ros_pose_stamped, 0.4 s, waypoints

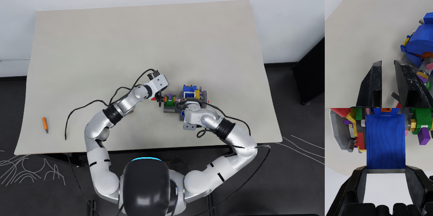R 331 -144 184, 62 -5 -78, 8 100 0, 44. L 411 -51 182, 56 -64 -53, -82 -49 -28, 15. Camera -10 -36 1051, 34 0 -94, -1 -100 -1
right_pose: {position: {x: 0.3312, y: -0.1438, z: 0.1842}, orientation: {x: 0.038, y: 0.943, z: -0.012, w: 0.329}}
right_gripper: {position: 0.0439}
left_pose: {position: {x: 0.4113, y: -0.0510, z: 0.1819}, orientation: {x: 0.724, y: -0.488, z: 0.472, w: 0.122}}
left_gripper: {position: 0.0147}

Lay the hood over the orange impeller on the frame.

right_pose: {position: {x: 0.3244, y: -0.1421, z: 0.1748}, orientation: {x: 0.037, y: 0.929, z: -0.013, w: 0.369}}
right_gripper: {position: 0.0317}
left_pose: {position: {x: 0.4113, y: -0.0510, z: 0.1818}, orientation: {x: 0.724, y: -0.487, z: 0.472, w: 0.122}}
left_gripper: {position: 0.0157}
